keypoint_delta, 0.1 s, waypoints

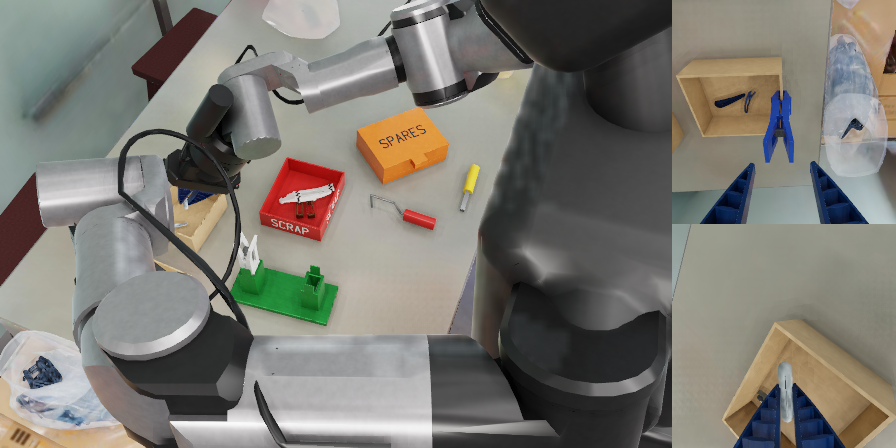R -254 894 670, -49 86 11, 87 47 16, 8. L -302 794 439, -22 97 11, -42 0 -91, 41. Camera 937, 0 82 57, 100 0 0

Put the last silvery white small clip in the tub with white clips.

R500504500509505502495497499 L500500500498500496501500504
